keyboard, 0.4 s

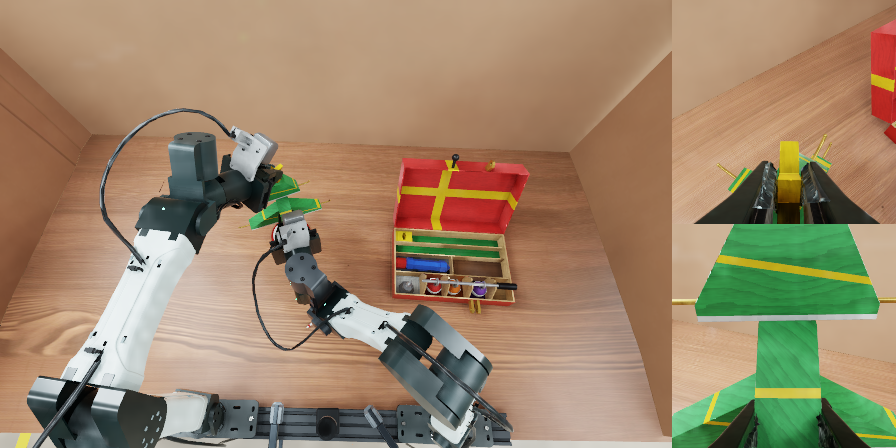R -111 661 347, -31 7 95, 95 1 31, 27. L -125 549 389, 54 52 66, 77 1 -64, 9. Camera 862, 0 89 45, 100 1 0

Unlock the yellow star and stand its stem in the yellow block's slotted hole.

R> d1 s1 i1 q1 x11 L> q15 x9
